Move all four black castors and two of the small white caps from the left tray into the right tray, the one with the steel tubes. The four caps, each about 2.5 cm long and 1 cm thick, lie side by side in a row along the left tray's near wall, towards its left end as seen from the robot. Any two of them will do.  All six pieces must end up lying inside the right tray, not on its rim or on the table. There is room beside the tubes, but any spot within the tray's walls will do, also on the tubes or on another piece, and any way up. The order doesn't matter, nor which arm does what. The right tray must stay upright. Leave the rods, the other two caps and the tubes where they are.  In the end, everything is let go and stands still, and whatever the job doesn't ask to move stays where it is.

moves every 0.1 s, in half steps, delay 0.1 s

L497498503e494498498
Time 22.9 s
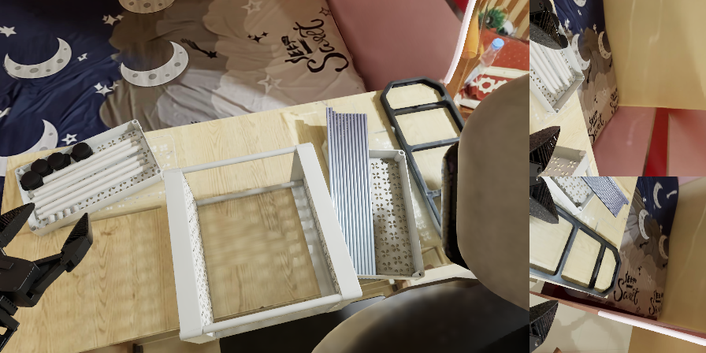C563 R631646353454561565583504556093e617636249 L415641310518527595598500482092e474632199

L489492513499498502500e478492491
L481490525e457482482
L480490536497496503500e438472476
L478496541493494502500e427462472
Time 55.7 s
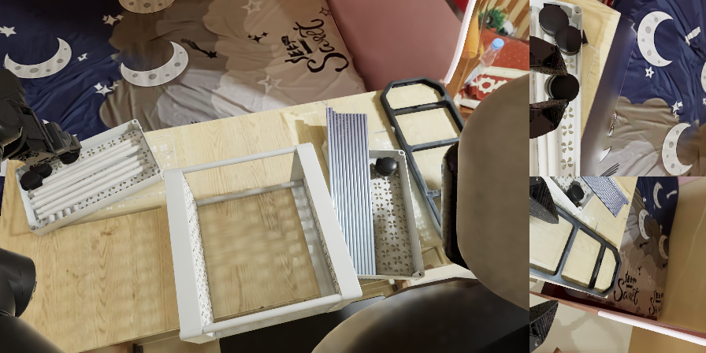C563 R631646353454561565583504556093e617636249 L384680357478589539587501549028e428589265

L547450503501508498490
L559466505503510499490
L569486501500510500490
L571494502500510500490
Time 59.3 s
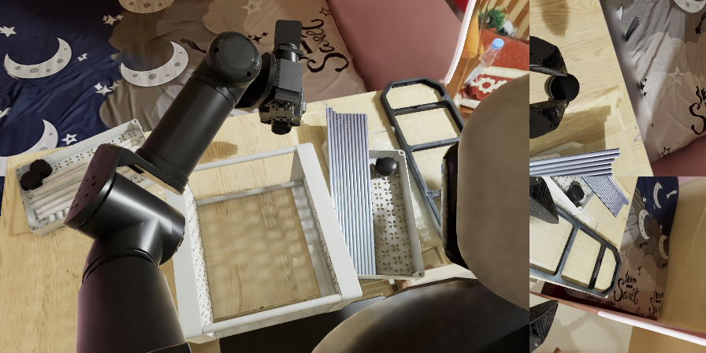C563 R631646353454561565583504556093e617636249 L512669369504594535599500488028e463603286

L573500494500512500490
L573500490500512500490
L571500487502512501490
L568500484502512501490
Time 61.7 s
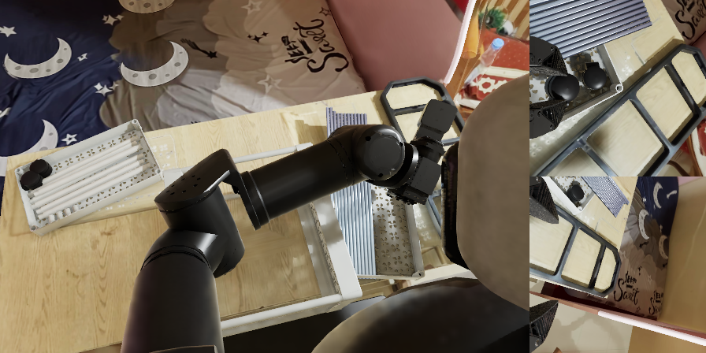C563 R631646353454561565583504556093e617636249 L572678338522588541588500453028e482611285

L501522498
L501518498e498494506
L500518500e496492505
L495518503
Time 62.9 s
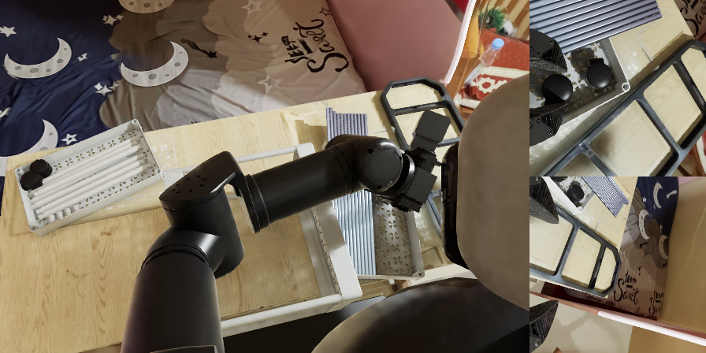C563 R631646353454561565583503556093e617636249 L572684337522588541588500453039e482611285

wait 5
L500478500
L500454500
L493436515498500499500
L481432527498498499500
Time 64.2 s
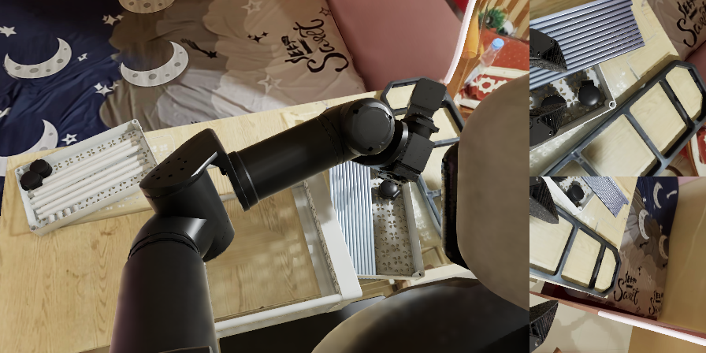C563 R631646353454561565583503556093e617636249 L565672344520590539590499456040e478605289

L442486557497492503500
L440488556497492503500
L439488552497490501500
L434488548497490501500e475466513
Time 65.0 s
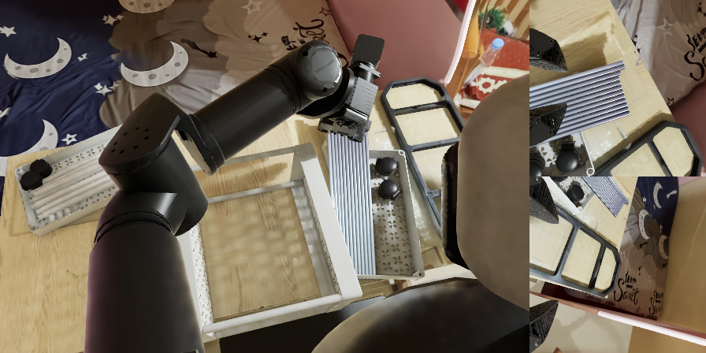C563 R631646353454561565583503556093e617636249 L541669362513593536594500466040e470594293

L425490530499490502500
L425490524499490502500
L427492518500490500500
L428492515500490500500
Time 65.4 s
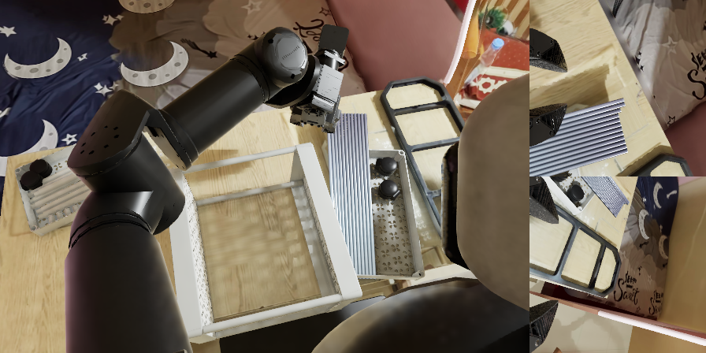C563 R631646353454561565583503556093e617636249 L526669366510593535596501472040e464592292

L425492510500492500500
L429492506500492500500
L425492503502492501500
L427494497503492499500
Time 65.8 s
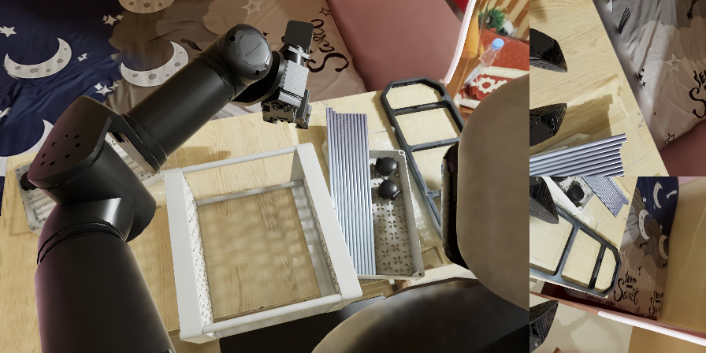C563 R631646353454561565583503556093e617636249 L512668368507593536598501478040e455591289

L427498493503492499500
L425500491503492499500
L428498487503492499500e455512462
L427498487503492499500e459514459
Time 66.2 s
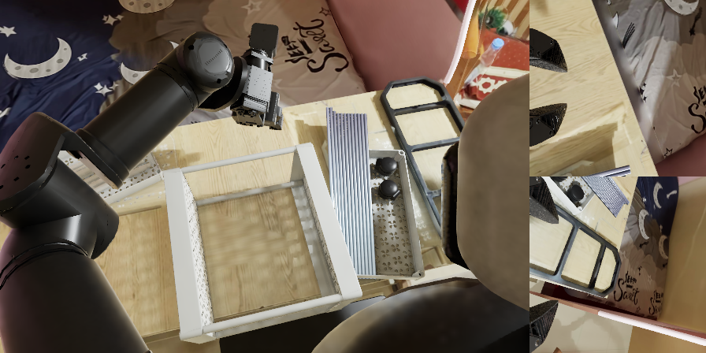C563 R631646353454561565583503556093e617636249 L497668366505592538599501483040e446591283

L429500485503492499500
L427500485504492499500
L429498485504492499500
L427498485503492499500
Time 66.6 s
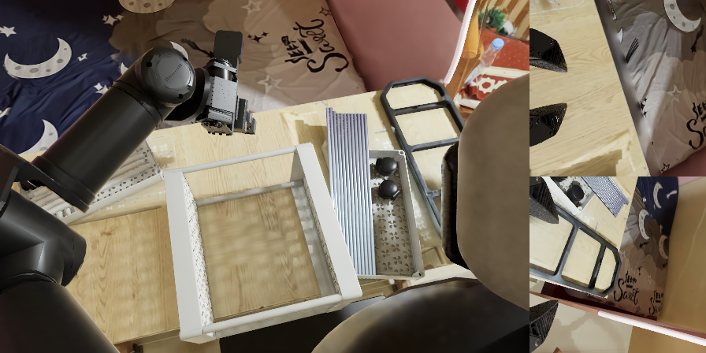C563 R631646353454561565583503556093e617636249 L482668363504592540599501489040e437592275

L427498487502492501500
L427500487504490501500
L429500485504492499500
L425500484503492499500
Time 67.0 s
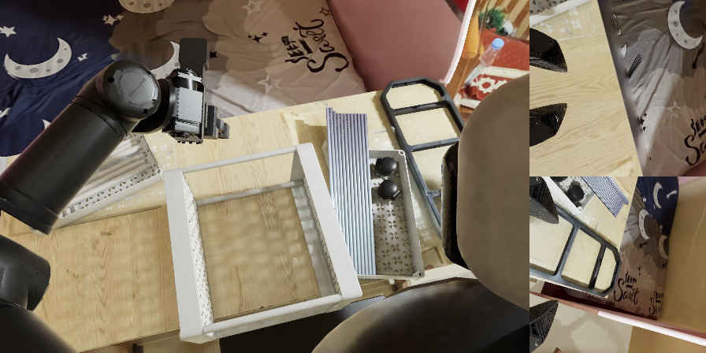C563 R631646353454561565583503556093e617636249 L468668360501591542600501494040e430591267

L425498486502492501500
L427498487504492501500
L427498485504492499500e479500460
L425498484503490499500e481500462
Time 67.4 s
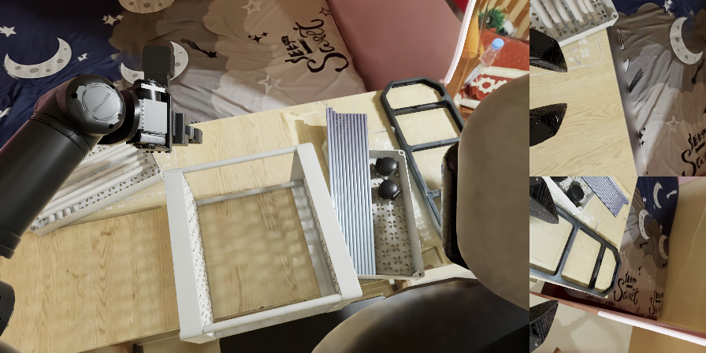C563 R631646353454561565583503556093e617636249 L454669357499590544600501499040e425589260

L427498485502490501500
L424498488502492501500
L425500486502492501500
L420500487501490503500
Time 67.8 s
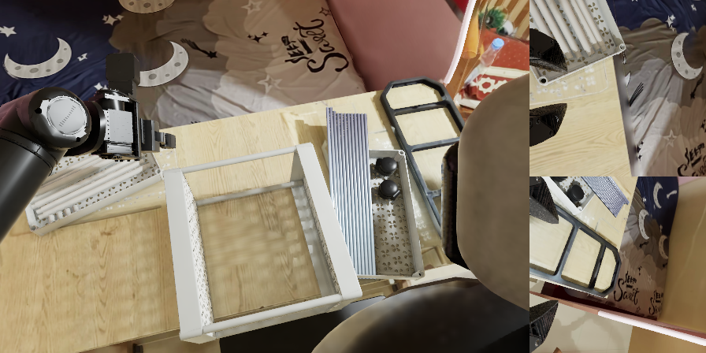C563 R631646353454561565583503556093e617636249 L440669354497589545600501504040e421588253

L423500486501490503500
L422498487501492503500
L422498487501492503500
L422498487501490503500
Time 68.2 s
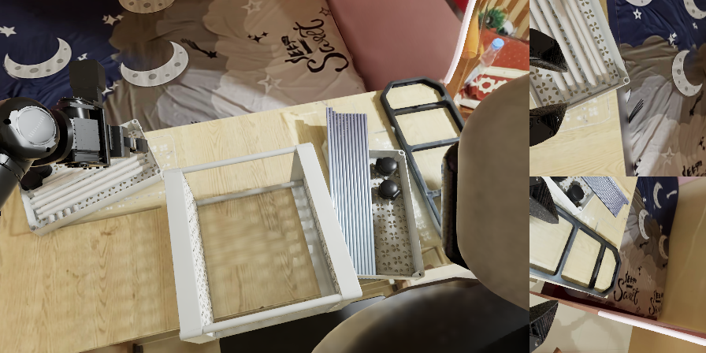C563 R631646353454561565583503556093e617636249 L425669351493589545599502510040e418585248

L422496487501490503500
L423498486501490503500
L422498487501490503500e497500489
L422498487501492503500e499502491
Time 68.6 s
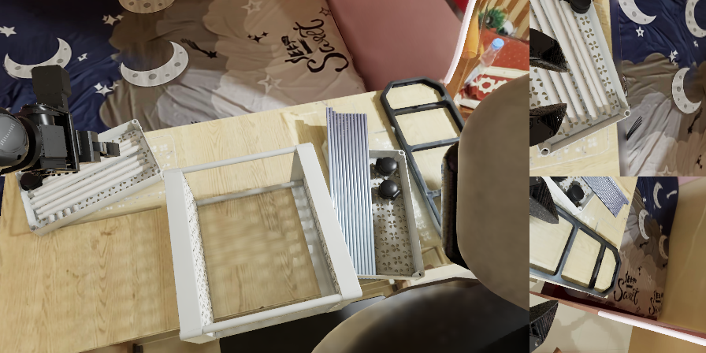C563 R631646353454561565583503556093e617636249 L410669349489588546599504516040e417583245

L425498486499492502500
L425498486499490504500
L424496488499490504500
L423496490499492504500
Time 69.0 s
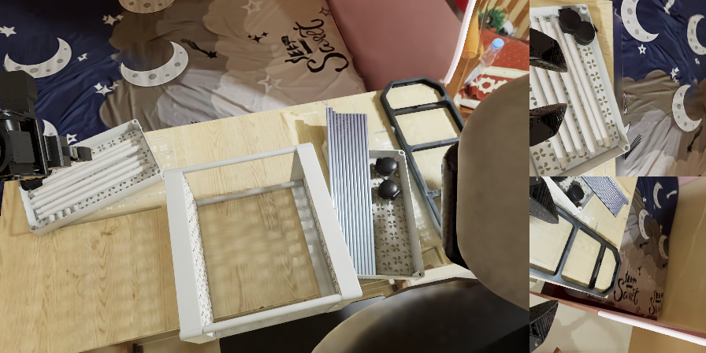C563 R631646353454561565583503556093e617636249 L395669346485588545598506521040e417583244

L423496490499492504500
L428496489499490504500
L458498495499494502500
L463502497500496500500
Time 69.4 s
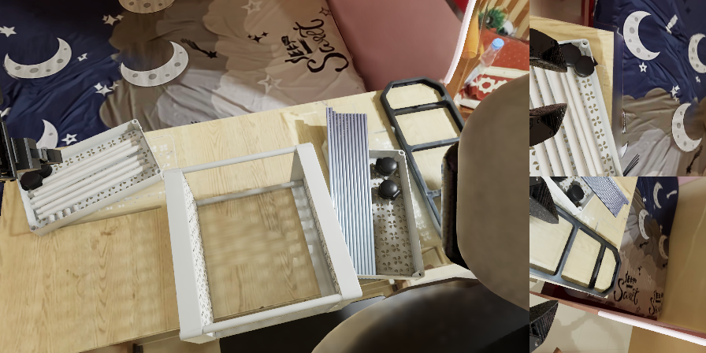C563 R631646353454561565583503556093e617636249 L381669343480588543596509526040e417582246

L462506500500496500500
L454504498501494503500
L474502502
L486510506
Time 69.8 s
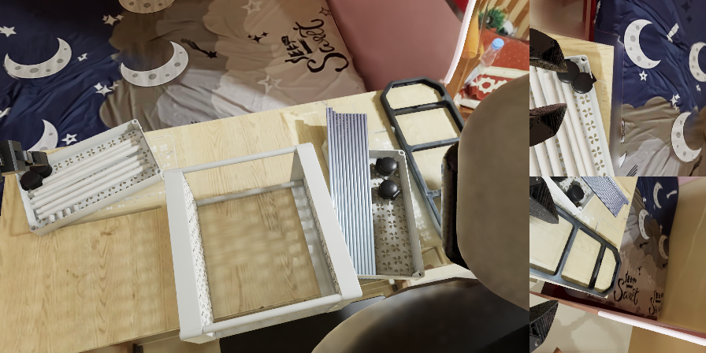C563 R631646353454561565583503556093e617636249 L373670343478588542595510528040e417582248

L490514511
L493516510500498500500
L493512508
L493510508
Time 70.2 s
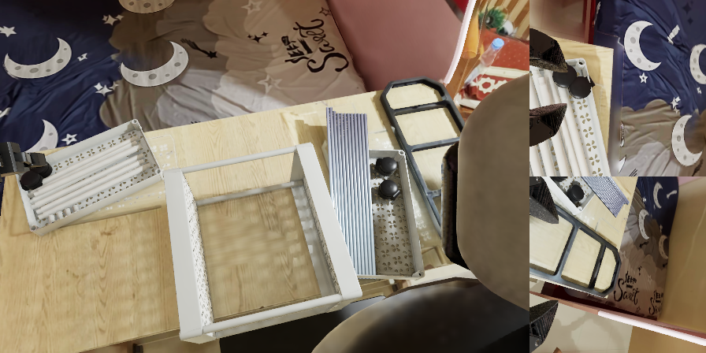C563 R631646353454561565583503556093e617636249 L371673344477588542595510529040e419583250

L493510508
L493510508
L495510509
L498504508
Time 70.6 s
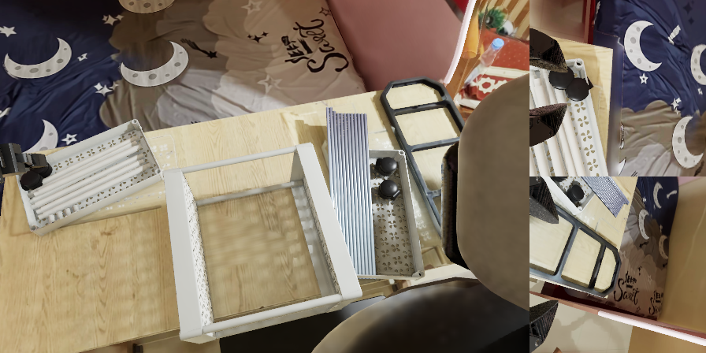C563 R631646353454561565583503556093e617636249 L370675345477588542595510529040e420584253

L501500504
L499498504
L499498504
hold
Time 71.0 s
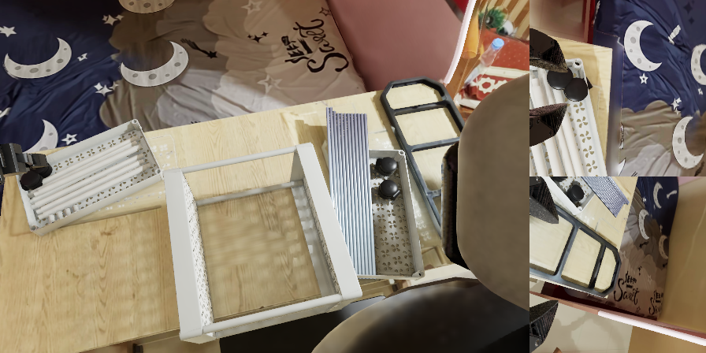C563 R631646353454561565583503556093e617636249 L370676345477588542595510529040e420585253

L501496504
L501496504
hold
hold
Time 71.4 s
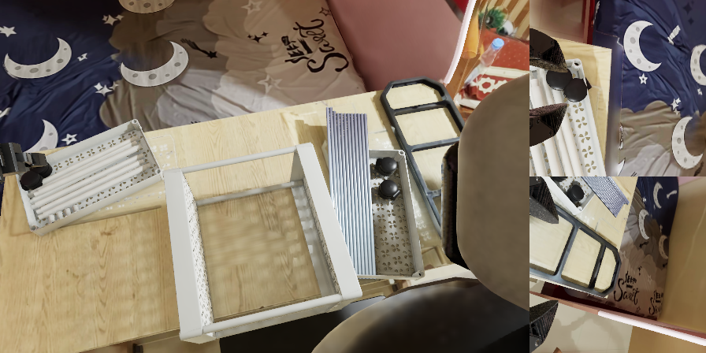C563 R631646353454561565583503556093e617636249 L369676345477588542595510529040e421585254

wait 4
L498514506
L496528513
L497534516
L496530513499498502500
L495524509
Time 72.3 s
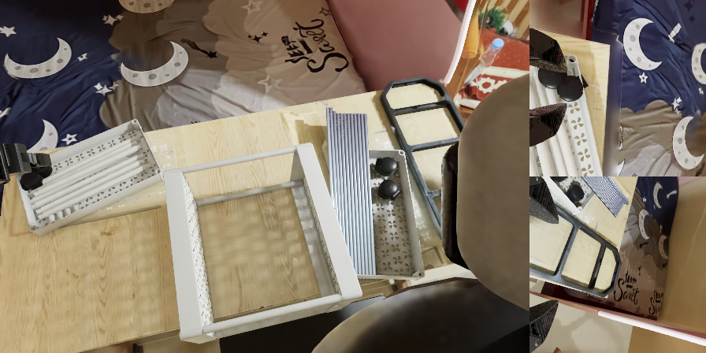C563 R631646353454561565583503556093e617636249 L369680348477588542595511529040e423587259

L498518508
L498514508
L498512508
L498514506
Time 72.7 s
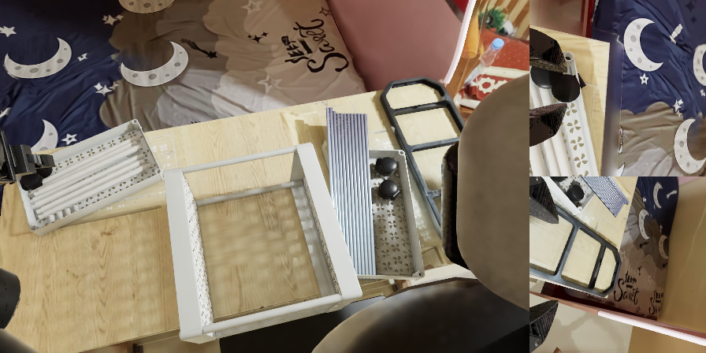C563 R631646353454561565583503556093e617636249 L368684349476588542595511530040e426589263

L498514506
L498512506
L499506504500500500460
L499500502500500500460
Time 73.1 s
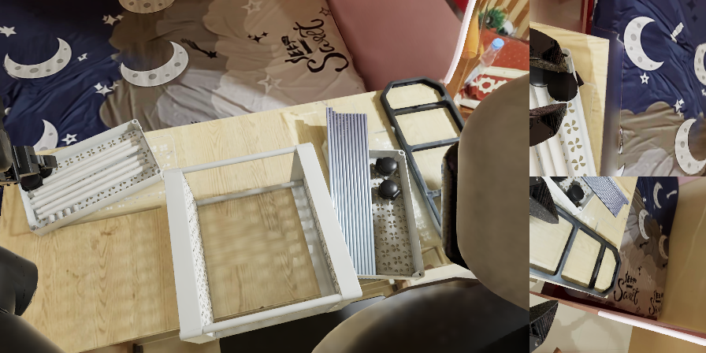C563 R631646353454561565583503556093e617636249 L368687350477588542595511530035e429590266

L498498499500500500469
L500500500500500500471
L500500500500500500471
L498500499500500500471
hold
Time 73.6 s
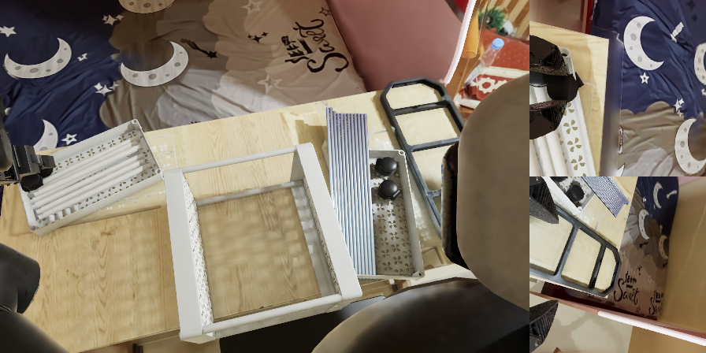C563 R631646353454561565583503556093e617636249 L368687350477588542595511530029e429590267

hold
hold
hold
L504476501
L506454500
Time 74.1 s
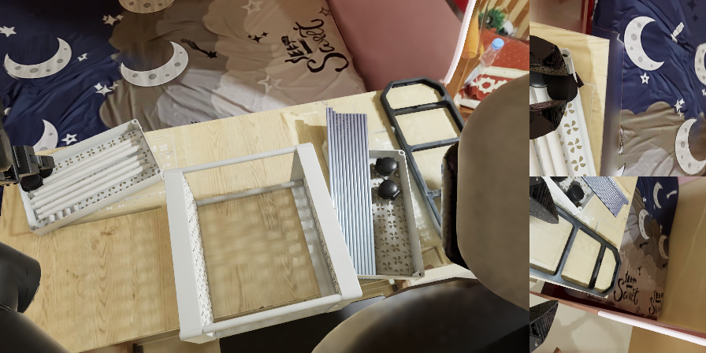C563 R631646353454561565583503556093e617636249 L368686350477588541595511530029e429589266

L529428501503502499490
L550416501501504498490
L567440507501508496490
L573472509503508497490
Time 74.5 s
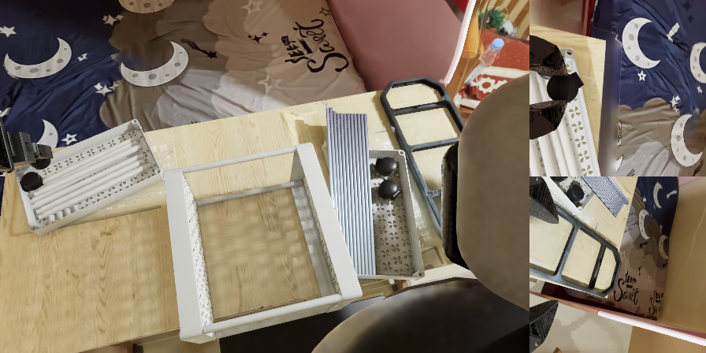C563 R631646353454561565583503556093e617636249 L375673350478588542595510529029e422585257

L575494501501506496490
L576498499499506496490
L575496503499506496490
L575496503499506496490
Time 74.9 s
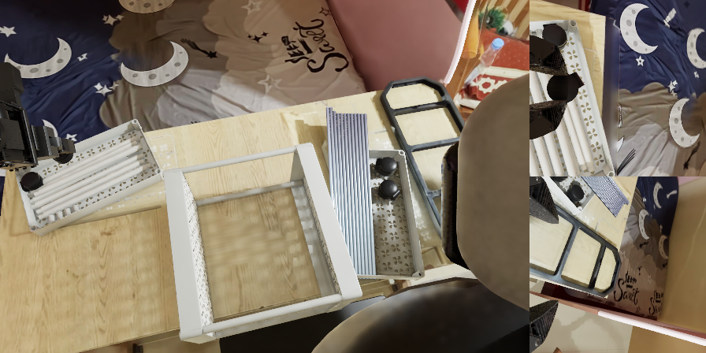C563 R631646353454561565583503556093e617636249 L389671351481588543596508525029e420585252

L575496503499506496490e502520488
L575496503499506496490e505522491
L580496507502506494490
L580496507502506494490
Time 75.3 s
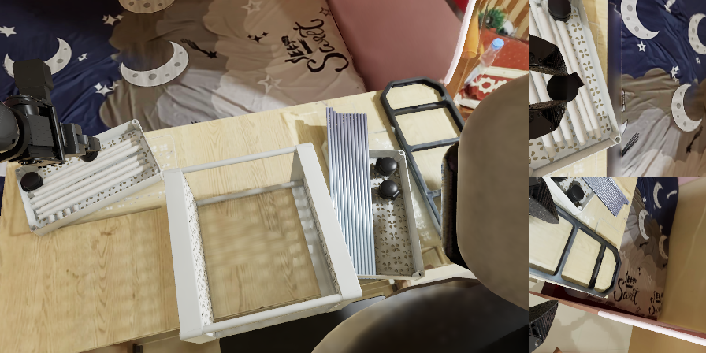C563 R631646353454561565583503556093e617636249 L404670352485589543597506522029e420588250

L578496506499506496490
L577494508499506496490
L579494509501508496490
L578496506501508498490
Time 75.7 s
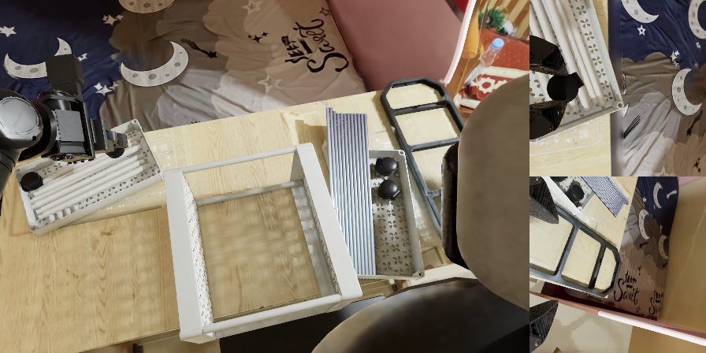C563 R631646353454561565583503556093e617636249 L418669354489589544598503518029e421590251

L578494506499506497490
L579492509499506497490
L579492509499506497490e520528515
L579492509499506496490e520528515
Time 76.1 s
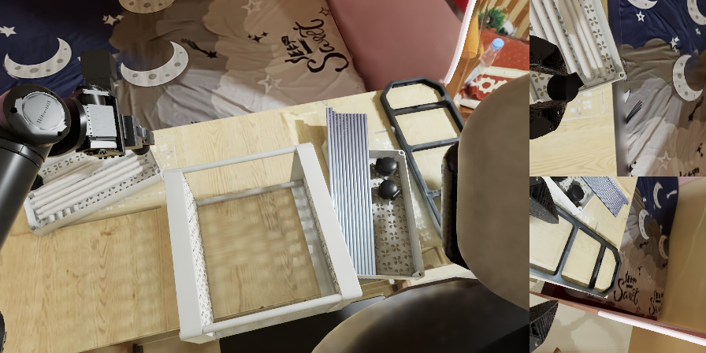C563 R631646353454561565583503556093e617636249 L433667355491589544599503515029e423593253

L581494509499506496490
L577492508501506498490
L579492509501508498490
L577492508499508497490
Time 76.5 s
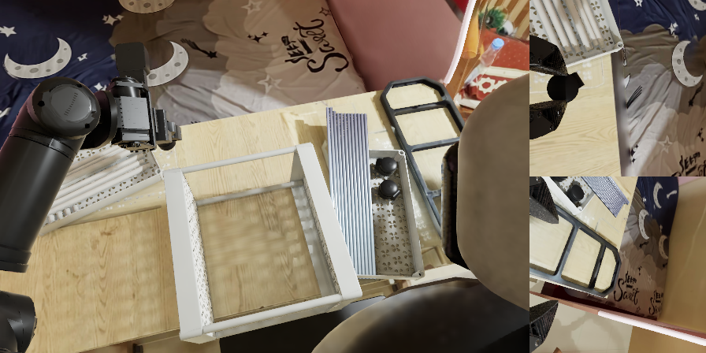C563 R631646353454561565583503556093e617636249 L447666357494590544599501511029e427597257

L579492509498506499490
L579488511498506499490
L581490509499508497490
L578488513499508497490
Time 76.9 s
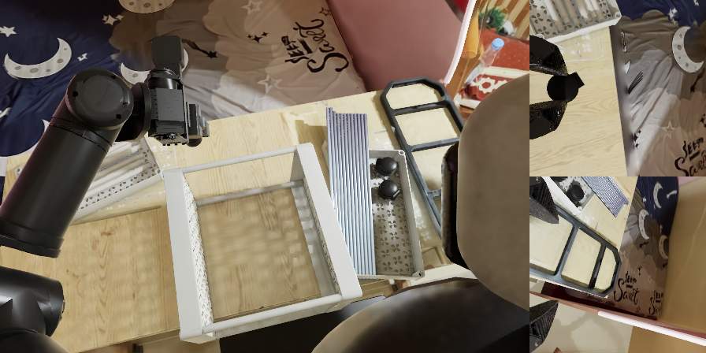C563 R631646353454561565583503556093e617636249 L462664359496590543600501507029e432600262

L576490512498506499490
L576490512498506499490e540518532
L577490510498506499490e539516529
L577490508499506497490
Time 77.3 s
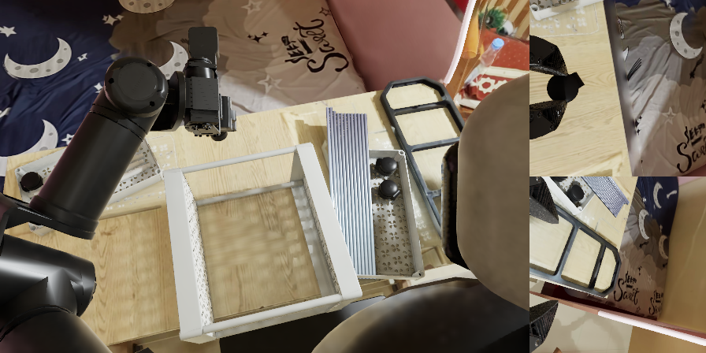C563 R631646353454561565583503556093e617636249 L477662361497591542600502503029e439603269

L575490509
L575490509498506499490
L577490510498506499490
L575490509498506499490
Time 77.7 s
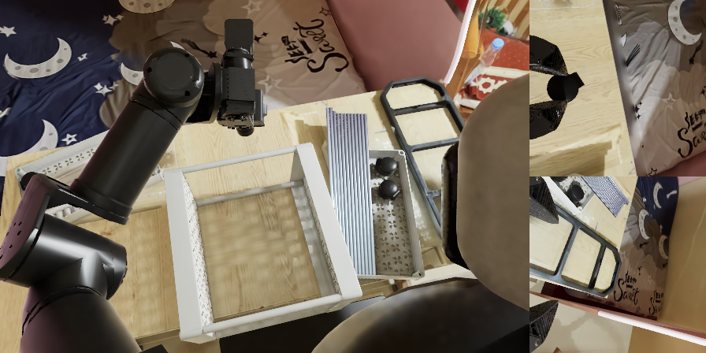C563 R631646353454561565583503556093e617636249 L491660363499591541600501500029e447604275

L577490508498506499490e533488534
L575490508498506499490e531482533
L572492504498508499490
L574496499498506499490
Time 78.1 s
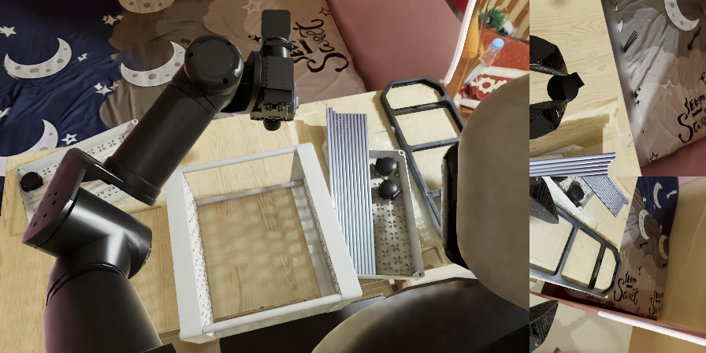C563 R631646353454561565583503556093e617636249 L506658365501592540600501496029e454602281

L575496497498506499490
L578496492498508499490e530486524
L575498489500506500490e524482523
L570500485499506502490
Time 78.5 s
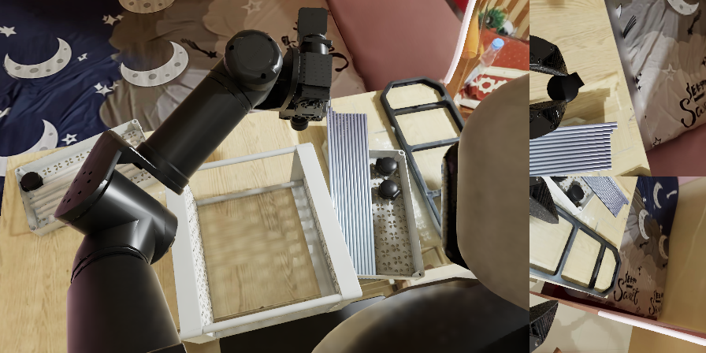C563 R631646353454561565583503556093e617636249 L521658364503592539600500492029e461601286

L573504475497508501490
L572506471498508499490
L569508470500508500490e519490512
L567512461500508500490e513488511
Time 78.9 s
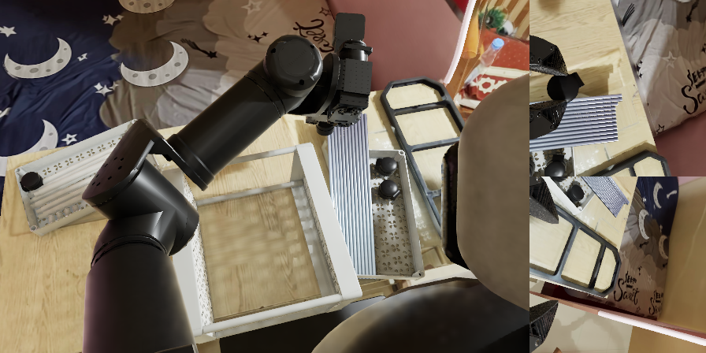C563 R631646353454561565583503556093e617636249 L535658360505592538599500488029e467601289

L562510459500508500490
L563512455500508500490
L560516450500508500490
L558518443500508500490e511496506
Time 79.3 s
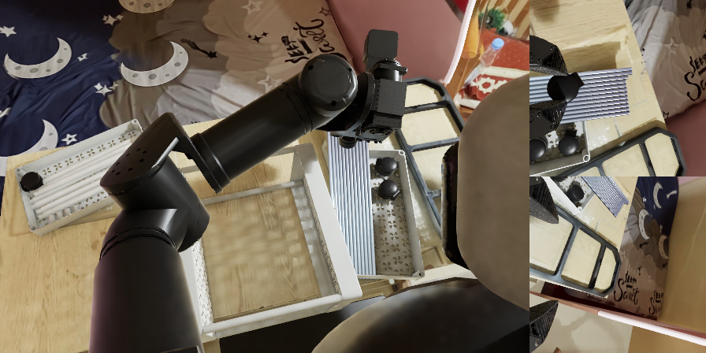C563 R631646353454561565583503556093e617636249 L547660353506592539599501483029e471600290

L554520444498506499490e508490509
L548518444501508503490
L546520441500508500490
L548522436499508497490
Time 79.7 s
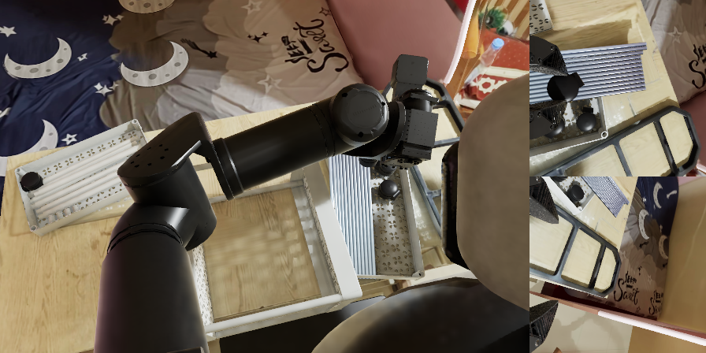C563 R631646353454561565583503556093e617636249 L557663343508592539598501479029e474601290

L546524437500506500490e514502502
L546526435500506500490e517496506
L543526438502508501490
L534542452500506500490
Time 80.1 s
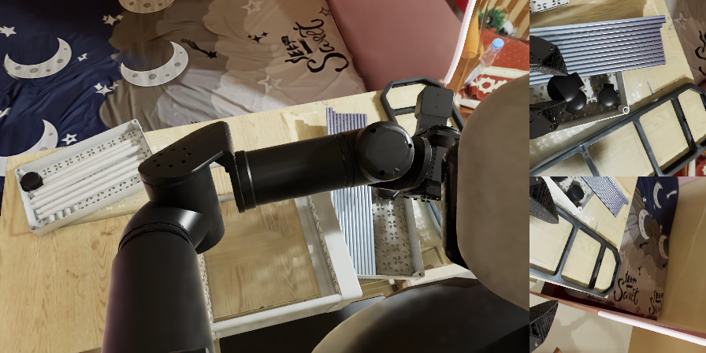C563 R631646353454561565583503556093e617636249 L566668332510591540597500476029e477603290

L526554460
L516552471e514510494
L512542476499502502490e511504499
L506524487
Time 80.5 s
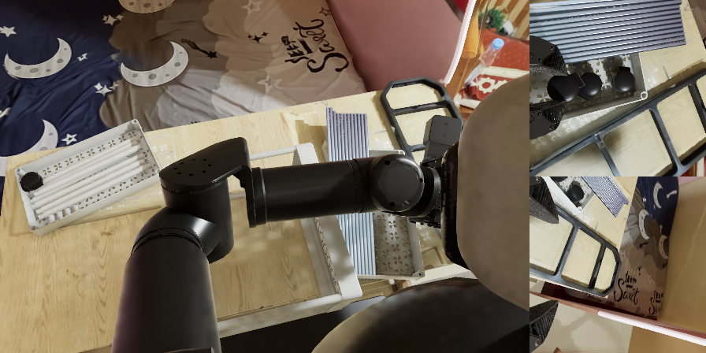C563 R631646353454561565583503556093e617636249 L571677325511591539597500474029e481606288

L502520494
L501522498
L500526494
L500522494
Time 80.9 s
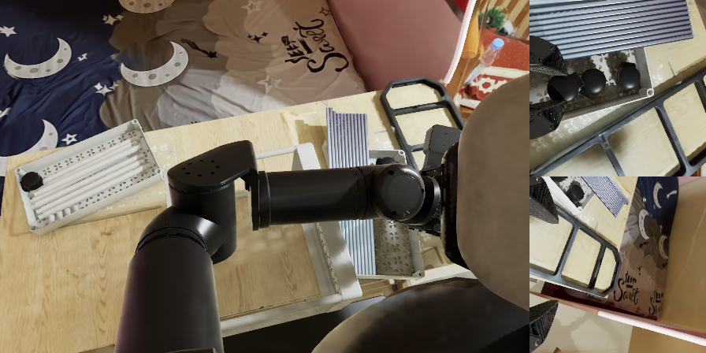C563 R631646353454561565583503556093e617636249 L571681325510591540596501473029e482607288

L501520496
L501518496
L501518496
L499518496
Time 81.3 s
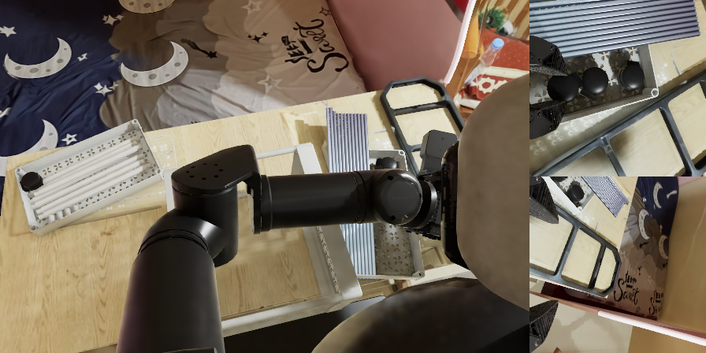C563 R631646353454561565583503556093e617636249 L571684324510591540596501473029e482608287

L499512496
L499506496498500499514
L501502496498500499512
L499502496498500499510
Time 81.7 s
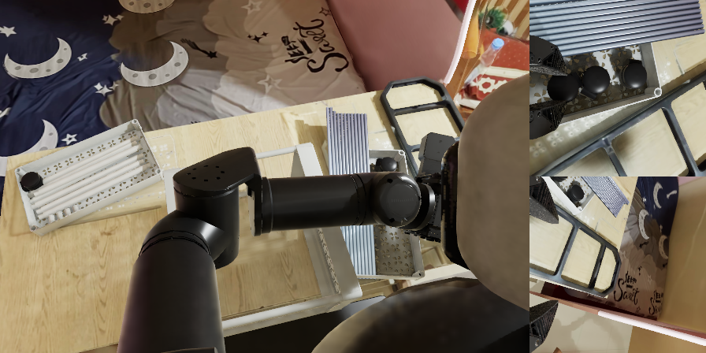C563 R631646353454561565583503556093e617636249 L572686324511591540596501473033e483608287

L499502496
L499502496
L499502496
L499502496
L499502496
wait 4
